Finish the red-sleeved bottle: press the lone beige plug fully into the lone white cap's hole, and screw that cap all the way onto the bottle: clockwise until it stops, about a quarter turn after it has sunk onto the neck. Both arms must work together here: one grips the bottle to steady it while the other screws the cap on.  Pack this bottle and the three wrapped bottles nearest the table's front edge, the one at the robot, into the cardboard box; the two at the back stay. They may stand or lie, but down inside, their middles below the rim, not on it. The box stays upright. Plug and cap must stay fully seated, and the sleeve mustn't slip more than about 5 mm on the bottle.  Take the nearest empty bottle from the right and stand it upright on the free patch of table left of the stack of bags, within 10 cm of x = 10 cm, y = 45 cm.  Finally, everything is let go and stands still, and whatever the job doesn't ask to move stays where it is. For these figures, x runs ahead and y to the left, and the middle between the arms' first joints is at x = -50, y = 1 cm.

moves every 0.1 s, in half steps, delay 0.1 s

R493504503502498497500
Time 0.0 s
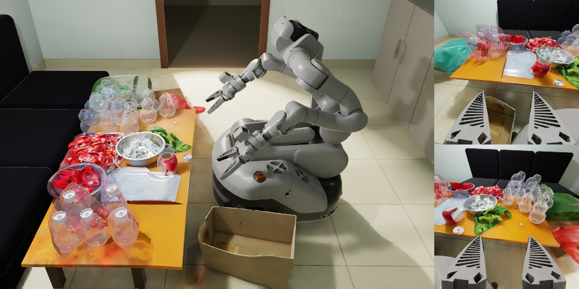C534 R486752712423563494493500600119e628708709 L501754578425566491489501599118e647702589

R487508506503496492500
R468514510504490486489
R451522514506484487490
R461508509505490489500
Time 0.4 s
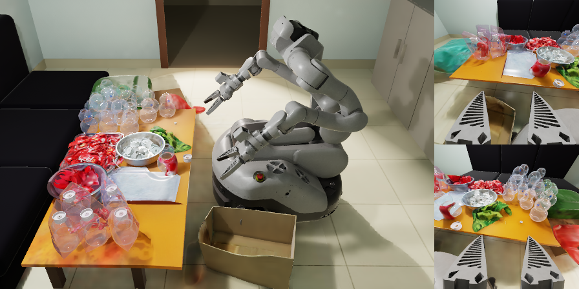C534 R482756715429570492487498599108e617716716 L501754578425566491489501599118e647702589

R454516521510488476486e335486741
R463520517510492476486e351474723
R436532545517484461494e273442754
R402544571525474445482e188390770
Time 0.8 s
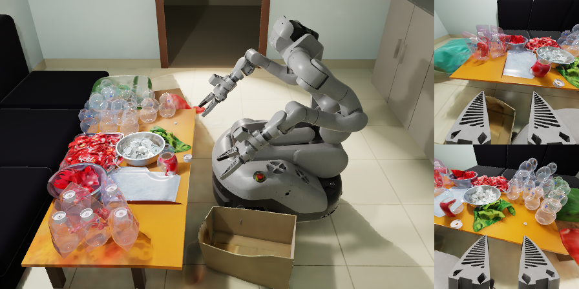C534 R478761711434574487480499598092e599718734 L501754578425566491489501599118e647702589

R366552601533466429482e119332755
R340550636542464422477e082278713
R315534698551470421485e080230648
R308514750556482429482e121218582
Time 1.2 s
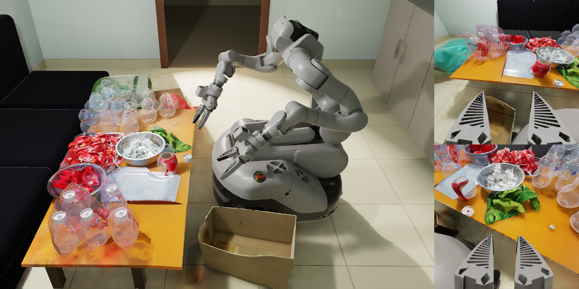C534 R469776696461588474451504587057e565711753 L501754578425566491489501599118e647702589

R307504787560490431490e155216527
R308494814558502437489e198234488
R305486831559506443494e231254455
R311472832556512452495e275282442
